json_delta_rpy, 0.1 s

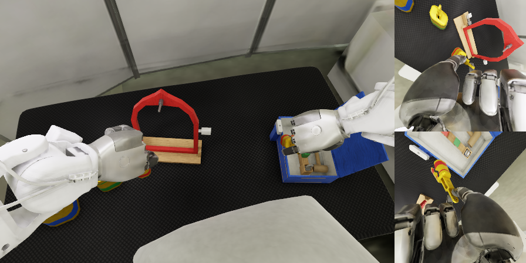R 373 -267 184, 17 -8 -98, -35 -94 1, 3, tips -38 -90 193, -35 -98 192, -20 -77 99, -1 -80 93, 17 -86 82. L 418 130 265, 56 0 -83, 11 -99 7, 15, tips -42 85 194, -42 109 194, -21 76 101, -1 78 95, 16 83 83. Camera 176 45 780, 46 -11 -88, -23 -97 0

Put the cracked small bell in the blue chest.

{"right": {"position": {"x": 18.0, "y": -15.5, "z": -8.2}, "rotation": {"roll": -0.2, "pitch": -2.3, "yaw": 1.2}, "grip": 0.00}, "left": {"grip": 0.00}}
